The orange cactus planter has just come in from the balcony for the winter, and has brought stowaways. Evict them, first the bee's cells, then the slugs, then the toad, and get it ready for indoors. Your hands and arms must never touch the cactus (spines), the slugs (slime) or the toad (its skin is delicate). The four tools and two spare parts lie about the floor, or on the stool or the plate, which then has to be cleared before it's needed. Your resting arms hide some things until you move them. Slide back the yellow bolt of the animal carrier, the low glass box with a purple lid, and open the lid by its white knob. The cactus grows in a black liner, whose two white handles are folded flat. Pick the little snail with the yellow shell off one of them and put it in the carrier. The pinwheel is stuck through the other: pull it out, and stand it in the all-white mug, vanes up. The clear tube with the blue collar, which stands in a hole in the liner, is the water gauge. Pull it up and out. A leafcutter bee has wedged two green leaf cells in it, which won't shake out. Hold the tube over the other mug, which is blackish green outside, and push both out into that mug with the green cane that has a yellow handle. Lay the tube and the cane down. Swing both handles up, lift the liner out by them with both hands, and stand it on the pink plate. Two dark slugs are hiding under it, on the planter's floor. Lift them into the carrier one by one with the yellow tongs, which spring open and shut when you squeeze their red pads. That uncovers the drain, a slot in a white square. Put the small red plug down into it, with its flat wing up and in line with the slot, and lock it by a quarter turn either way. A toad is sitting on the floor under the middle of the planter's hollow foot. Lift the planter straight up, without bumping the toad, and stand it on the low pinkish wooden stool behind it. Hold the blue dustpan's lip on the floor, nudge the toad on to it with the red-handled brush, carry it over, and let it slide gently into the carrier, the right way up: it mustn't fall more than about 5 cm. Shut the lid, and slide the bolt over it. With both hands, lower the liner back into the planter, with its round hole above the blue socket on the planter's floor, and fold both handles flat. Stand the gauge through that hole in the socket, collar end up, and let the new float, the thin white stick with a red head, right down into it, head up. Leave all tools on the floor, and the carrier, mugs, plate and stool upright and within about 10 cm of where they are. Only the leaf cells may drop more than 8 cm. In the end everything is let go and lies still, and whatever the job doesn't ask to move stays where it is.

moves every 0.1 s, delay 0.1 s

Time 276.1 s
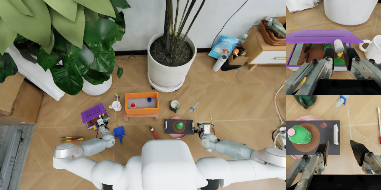C566 R607835326500588548600503495044e654704249 L402845349459547578589500546016e389737258

L504533489508500505500
L503532488506499504500e521550464
L500533488505498503500
L499535492507499504500
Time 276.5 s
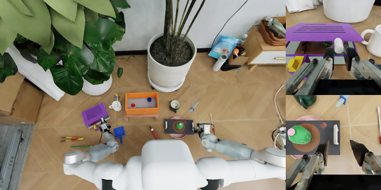C566 R607835326500588548600503495044e654704249 L404856347458536583589500545016e397754250

L498530492504499503500e533541465
L494521491
L494513495
L495513497e513512488
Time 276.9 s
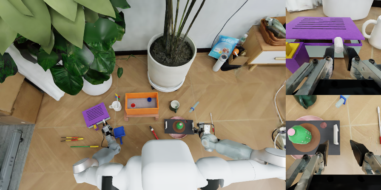C566 R607835326500588548600503495044e654704249 L405864345457531585589500545016e406766240

L495509497e510510488
L494504496
L496502497500499500531
L497502497500499500531
